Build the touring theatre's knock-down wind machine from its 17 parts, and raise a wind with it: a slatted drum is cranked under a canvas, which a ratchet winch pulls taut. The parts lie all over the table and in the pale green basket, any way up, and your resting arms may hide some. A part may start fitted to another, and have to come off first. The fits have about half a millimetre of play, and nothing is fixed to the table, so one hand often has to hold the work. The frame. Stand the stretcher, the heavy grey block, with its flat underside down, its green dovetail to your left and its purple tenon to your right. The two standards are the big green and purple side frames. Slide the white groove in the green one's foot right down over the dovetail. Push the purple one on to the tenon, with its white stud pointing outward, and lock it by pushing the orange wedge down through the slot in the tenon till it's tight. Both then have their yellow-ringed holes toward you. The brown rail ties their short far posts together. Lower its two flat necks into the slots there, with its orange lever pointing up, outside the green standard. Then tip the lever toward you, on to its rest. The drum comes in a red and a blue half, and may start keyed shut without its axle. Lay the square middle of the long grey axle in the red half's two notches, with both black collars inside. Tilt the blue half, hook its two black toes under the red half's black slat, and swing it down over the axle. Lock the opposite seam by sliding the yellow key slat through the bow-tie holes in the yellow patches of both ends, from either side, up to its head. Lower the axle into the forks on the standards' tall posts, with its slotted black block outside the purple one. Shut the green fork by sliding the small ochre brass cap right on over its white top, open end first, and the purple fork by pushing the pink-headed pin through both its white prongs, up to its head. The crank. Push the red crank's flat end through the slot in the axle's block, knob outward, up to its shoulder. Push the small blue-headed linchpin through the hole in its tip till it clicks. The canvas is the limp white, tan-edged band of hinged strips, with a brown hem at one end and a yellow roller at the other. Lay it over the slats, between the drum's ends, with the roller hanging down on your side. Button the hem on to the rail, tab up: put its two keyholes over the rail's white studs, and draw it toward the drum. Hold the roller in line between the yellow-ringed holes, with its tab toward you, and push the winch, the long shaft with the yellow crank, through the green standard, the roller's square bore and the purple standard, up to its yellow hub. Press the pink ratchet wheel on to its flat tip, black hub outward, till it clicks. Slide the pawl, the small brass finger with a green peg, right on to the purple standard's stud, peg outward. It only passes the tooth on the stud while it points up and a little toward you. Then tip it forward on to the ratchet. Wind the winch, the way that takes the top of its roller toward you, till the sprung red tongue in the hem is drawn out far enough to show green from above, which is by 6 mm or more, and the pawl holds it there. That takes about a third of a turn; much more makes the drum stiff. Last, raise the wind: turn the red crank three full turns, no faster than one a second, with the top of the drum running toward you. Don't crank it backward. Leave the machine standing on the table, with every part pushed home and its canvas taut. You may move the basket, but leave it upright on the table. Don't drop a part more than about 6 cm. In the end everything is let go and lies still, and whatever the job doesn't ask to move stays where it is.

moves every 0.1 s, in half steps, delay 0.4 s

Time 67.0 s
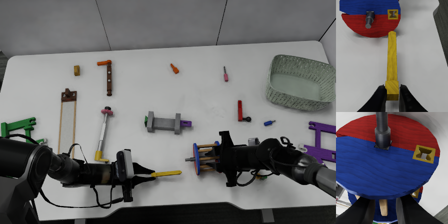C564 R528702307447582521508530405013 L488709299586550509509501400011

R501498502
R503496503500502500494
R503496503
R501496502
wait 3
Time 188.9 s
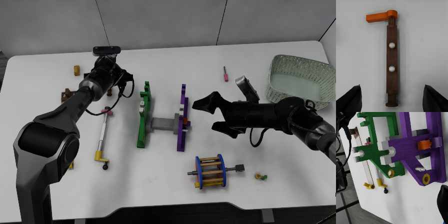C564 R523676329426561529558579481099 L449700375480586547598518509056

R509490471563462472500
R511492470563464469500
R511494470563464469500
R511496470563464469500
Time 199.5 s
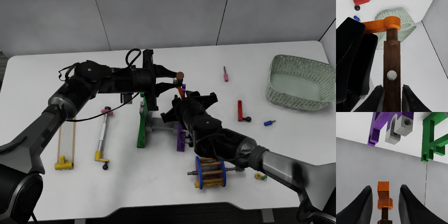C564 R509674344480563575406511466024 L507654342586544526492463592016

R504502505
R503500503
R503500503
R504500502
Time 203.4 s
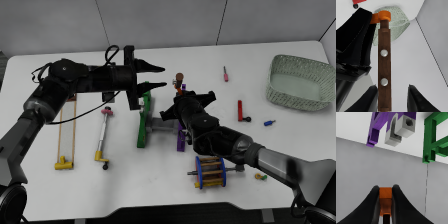C564 R509675346480562576406511466010 L497647339586543528491460591042

R511492525481538530492 L462530480554524554508
R509494532473550542492 L460540484553524555500
R508504528467554544492 L459542486553526555500
R501522523463554545492 L457538487551528554500
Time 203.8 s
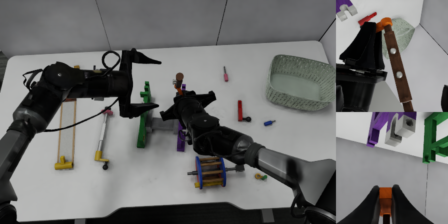C564 R509675346480562576406510467010 L493647334579554531511439579095

R494534518460552545491 L457534490551530554500
R486542515458552546492 L458528491550530555500
R482544513458550546492 L458526494551532556500
R475542511457548548492 L458520494550534555500
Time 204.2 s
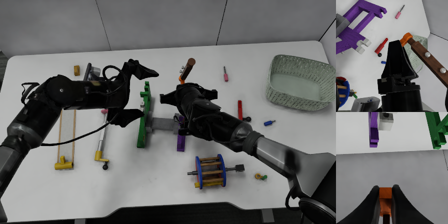C564 R511673350485569571401487492010 L487652331567564538539427556099

R471540509455548549491 L459516496551534554500
R464536507455546549491 L472510498535524538500
R458532507454546550492 L483506502521514521500
R453524506454544550492 L493504504509506511500
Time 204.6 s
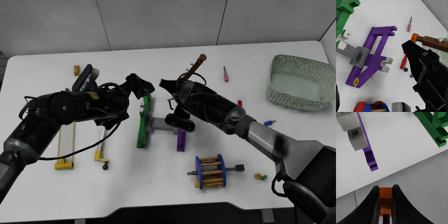C564 R509680353485581556412463530010 L479656329553571546570432523099

R448520507452542552491 L494504502505502506500
R444512509452540552491 L494504502
R443504510452538555492 L494504502
R442496513452536555491 L497502503
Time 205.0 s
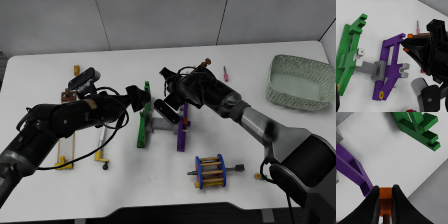C564 R504685354476587543432453557010 L476657329548571551580441506099

R441488514452534557491
R442480518452532557491
R442472521452530557492
R443472525450526559492
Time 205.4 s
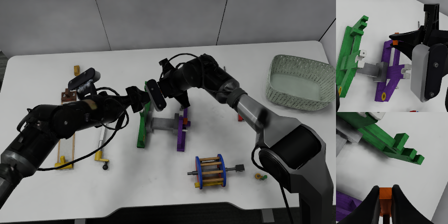C564 R494687356456586526466457583010 L476657329547571552582442505099

R444474527450524561491
R453484528453520559491
R459492530456518553491
R474512519470510536491
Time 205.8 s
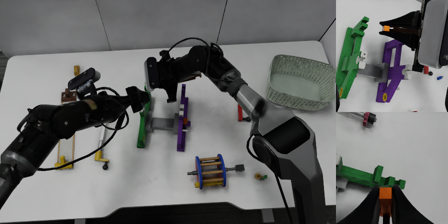C564 R485683360434574516493473596010 L476657329547571552582443505099

R484528509481506521491
R490524501491502511491
R493514498495500504491
R494508500
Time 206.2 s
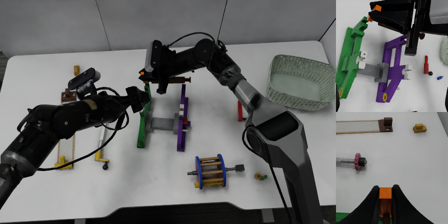C564 R479682365417555510510496599010 L476657329547571552582443505099

R496506501
R496506501
R496504501
hold
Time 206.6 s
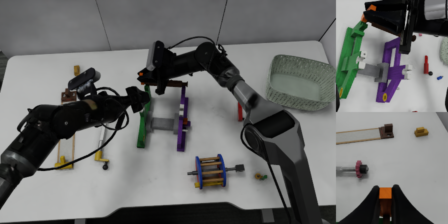C564 R478684365415552509510500599010 L476657329547571552582443505099

hold
hold
hold
hold
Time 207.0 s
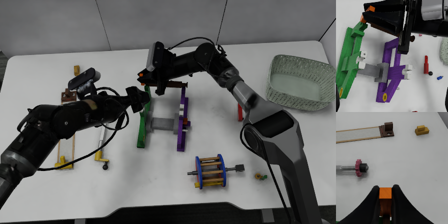C564 R478686365415553508510500599010 L476657329547571552582443505099

hold
hold
R500504500501502502491
R498508501501502504491
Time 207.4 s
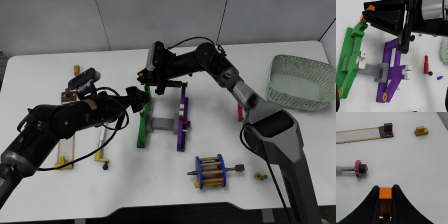C564 R478685365415552509510500599010 L476657329547571552582443505099

R501512502
R501512502
R502514499
R502516499
R502518499
R502518499
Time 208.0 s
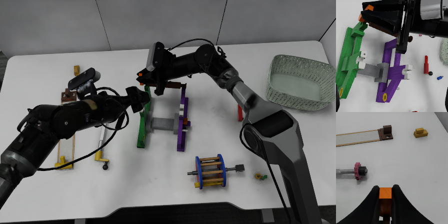C564 R477686366414550509511501599010 L476657329547571552582443505099

R503524497
R503528497
R503534497
R500500500500500500491
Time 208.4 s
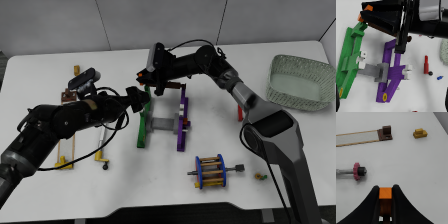C564 R477686366414549510511500599010 L476657329547571552582443505099

hold
R500504500
R500504500
R503496500
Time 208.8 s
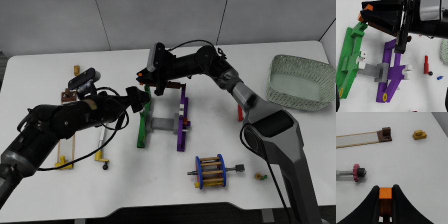C564 R477686366413548510512500599010 L476657329547571552582443505099

R503488500
R504494499502500496491
R507500499503498495491
R507500499503498495492
R504498499503498495491
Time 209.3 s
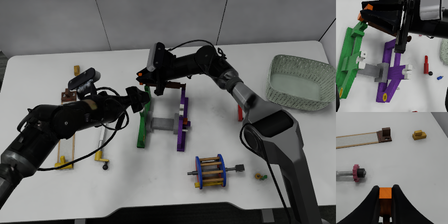C564 R477686366413548510512501599010 L476657329547571552582443505099

R503496497
R503496497
R503498497
R503498497
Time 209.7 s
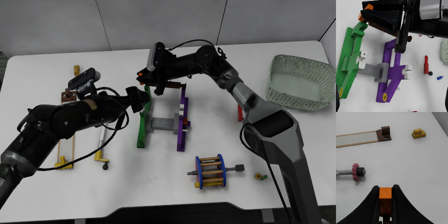C564 R477686366414549510512501599010 L476657329547571552582443505099

R502498496
R502496496
R500496497
R502496499
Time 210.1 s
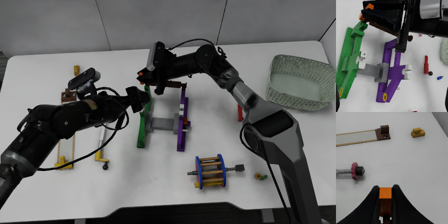C564 R477686366414550511512500599010 L476657329547571552582443505099

hold
hold
hold
hold
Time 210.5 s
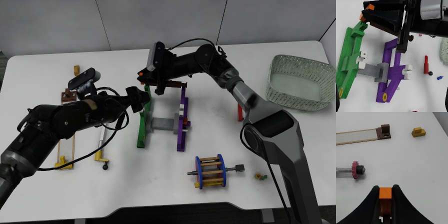C564 R478686366414551510512500599010 L476657329547571552582443505099

hold
R500502497
R499502496
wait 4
R500500503500500503491
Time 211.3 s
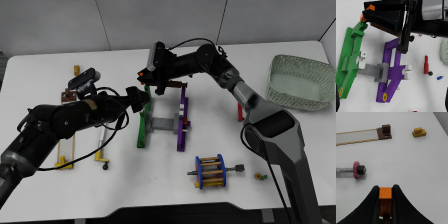C564 R478685366414551510512500599010 L476657329547571552582443505099

hold
hold
hold
hold
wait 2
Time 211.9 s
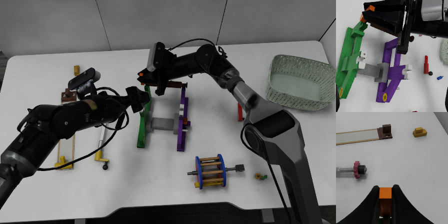C564 R478685366414551510511500599010 L476657329547571552582443505099

hold
hold
hold
hold
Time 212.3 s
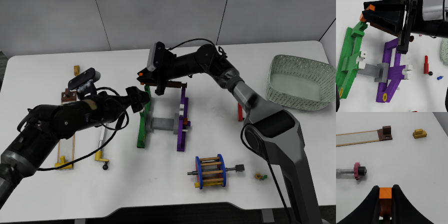C564 R478685366414550510511500599010 L476657329547571552582443505099

hold
hold
hold
hold
R498504501
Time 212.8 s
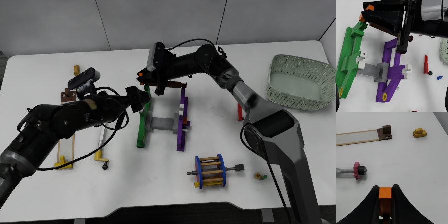C564 R477686366414550510511500599010 L476657329547571552582443505099

R500510503
R500512503
R501512502
R501510502
R501512502
R500516500
R500522500
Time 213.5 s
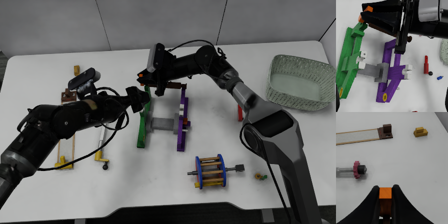C564 R477687366414550509511500599010 L476657329547571552582443505099

R500528500
R500532500
R502534499
R500538497
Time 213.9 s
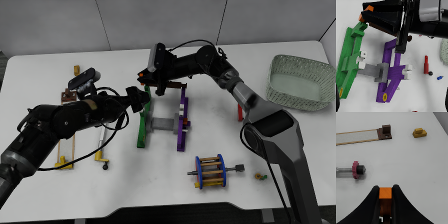C564 R478687366413549510511500599010 L476657329547571552582443505099

R502540499
R502540499
R500538500
R500538500
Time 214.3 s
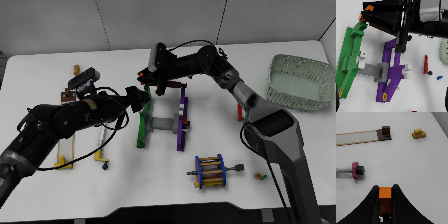C564 R478687366413548510511499599010 L476657329547571552582443505099

R501536502498502494491
R503536500498502494492
R502536499
R500500500500500500492
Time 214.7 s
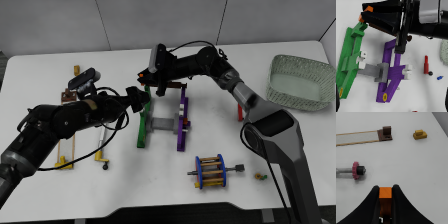C564 R478687366413548509510499599010 L476657329547571552582443505099

R500500500
R500504500
R500504500
R499502498
R497500497497502500492
R498500494
R499500493
R499500490
R498500489
R501500492
R503500495
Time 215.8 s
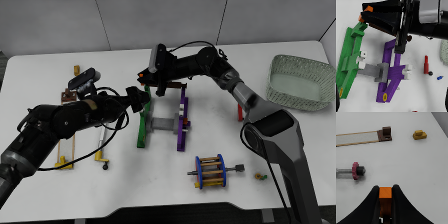C564 R477687366412547510511499599010 L476657329547571552582443505099

R503498500
R504498505
R502498506
R501498507
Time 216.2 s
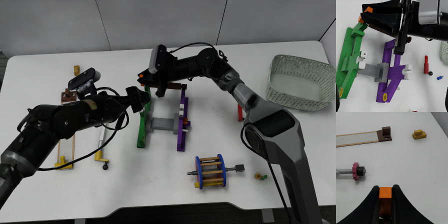C564 R478687366412547510512500599010 L476657329547571552582443505099

R498498504
R497492503
R496482501
R494478500
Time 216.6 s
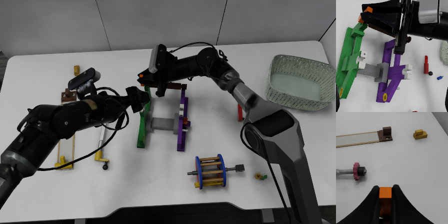C564 R477688366412547509511501599010 L476657329547571552582443505099

R495480497
R493484495
R496486495
R499484493
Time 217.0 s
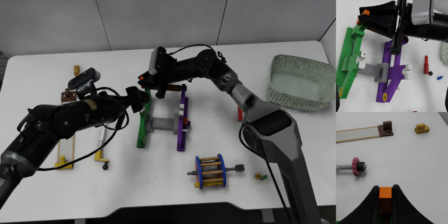C564 R477691366413548509511502599010 L476657329547571552582443505099

R500484494
R502484499
R500484500
R501486502
R500484503
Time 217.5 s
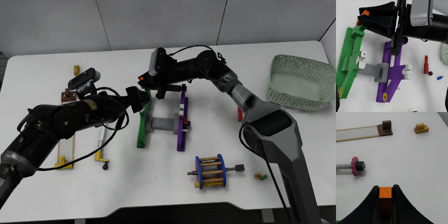C564 R477691366413548510511501599010 L476657329547571552582443505099

R500486503
R500486503
R501486502
R500500500
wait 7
R500502500
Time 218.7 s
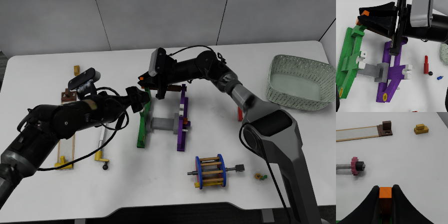C564 R477691366413548510511500599010 L476657329547571552582443505099

R500504500497500500491
R500506500
R501506502
R501506502
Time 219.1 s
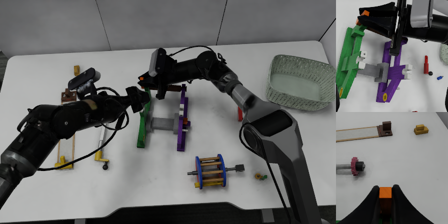C564 R477691366413548510511500599010 L476657329547571552582443505099

R501506502
R500506503
R501506502
R501506502
R500506503
R500506503
R500506503
R500504500
R500504500
R500504500
R500504500
R500500500
R497494500498500501491
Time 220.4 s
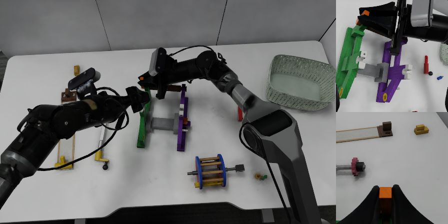C564 R477691366412547509511501599010 L476657329547571552582443505099

R497494500498500501514
R499496498500500500509
R499496498500500500505
R499484498
R497478497
R497478497
R525466495 L508514549505508509460
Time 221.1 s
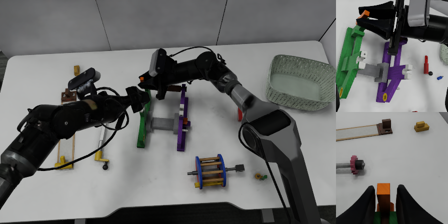C564 R478694366413548510512502599019 L476657329547571552582443505099

R549454492 L515528598511516519460
R570434480503504500500 L516546629515522527460
R586418474503510500500 L512558637516522528460
R591404453501520502500 L505568635516524528460
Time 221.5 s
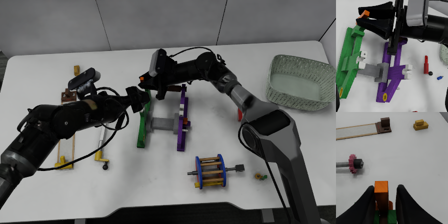C564 R478693366413548510513503599019 L476657330547571552582443504084

R593396439501526502500 L503576632516524528467
R595408424501530502500 L496586625515524527483
R599422412501532502500 L494592619514522525500
R602448401500534500540 L493564577510514518500
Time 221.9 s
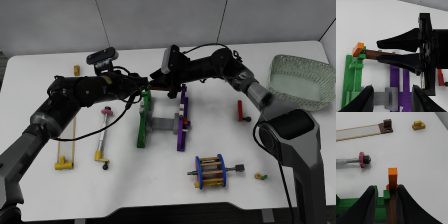C564 R489683362414549512516503599019 L480665349544574551589455490026

R603466393500534497540 L491532539505506509500
R601488387499532496540 L493506514
R598504384499532496540 L492496509
R595526384497530497534 L492500507
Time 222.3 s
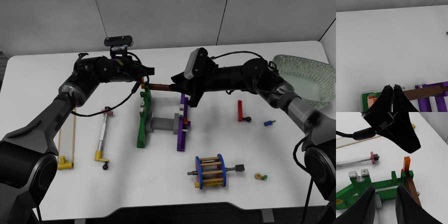C564 R506667346418550527533503594033 L480681371539577551592471473000

R592540384497530497517 L492500507
R561530427499520498500 L494502505
R529514467500512500500 L495502504
R512500495 L496504501
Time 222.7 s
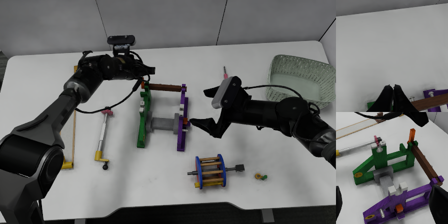C564 R521666327424552539547502588089 L480681372539576551592472472000

R507498502 L498502501
R504500502
hold
hold
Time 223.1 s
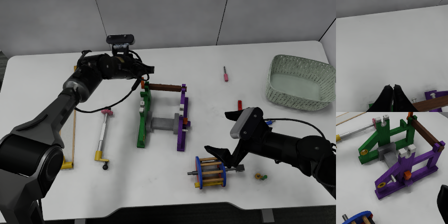C564 R530669315429554546556502583099 L479681372539576552592472472000

hold
hold
hold
hold
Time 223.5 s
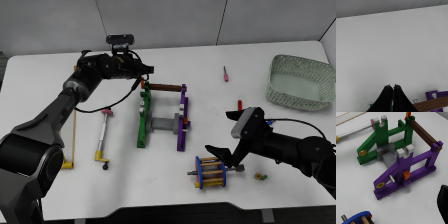C564 R530669316430553547557503582099 L479681372539576552592473472000

L500518494
L501534492
L498538483
L498534476
L498522470
L498508464
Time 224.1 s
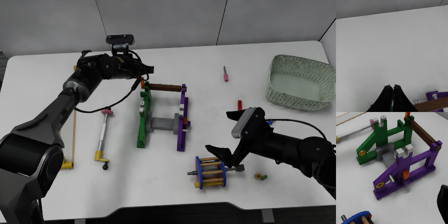C564 R530669316430553547557503582099 L479682373538576552592473472000

L499500462
L500498463
L505498472
L508500475
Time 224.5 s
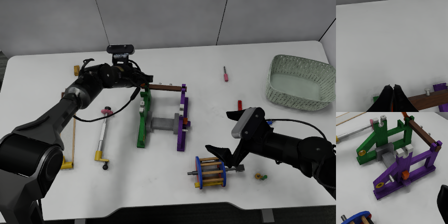C564 R530669316430553547557503582099 L478689368537577551592473473000

L507502478
L507504478
L507504478
L507506481
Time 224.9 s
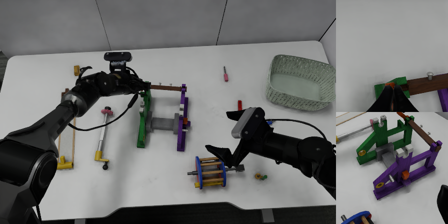C564 R530669316430553547557503582099 L476690364537577552593473473000

L507506484
L507508486
L508502488
L508498491
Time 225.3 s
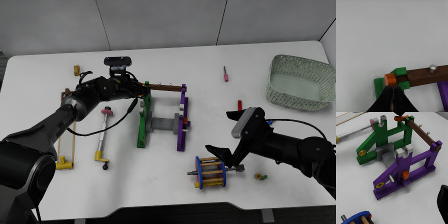C564 R530669316430553547557503582099 L476691362537577552593473473000

L509498489
L509498489
L509498489
L509498489
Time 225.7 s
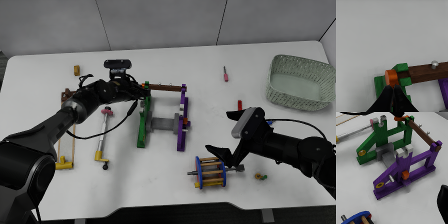C564 R530669316430553547557503582099 L476693361537576553592473473000

L508498491
L505500493
L502500496
hold
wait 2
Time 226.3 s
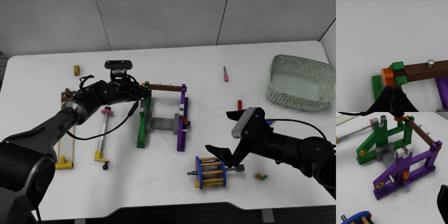C564 R530669316430553547557503582099 L477692361538576553592473473000

R482516463500478487500 L502476499
R461534428498456476500 L502452499
R456548400497440466500 L497430497
R462552388496434461500 L493418501
R477554390499434459500 L482426482504506502500
R489552396500436457500 L470438462504512505500
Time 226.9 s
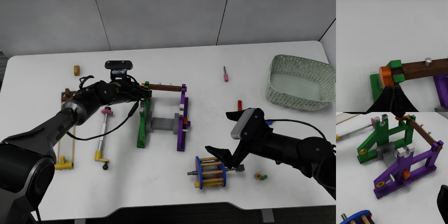C564 R529670314429555544553501584099 L477691360538576552592472472000

R504550407503436455500 L455454433508522506500
R515550413505438454500 L443468412508528506500
R528548426508440451500 L444478401512530505540
R537546436511442448500 L450480396514532504540
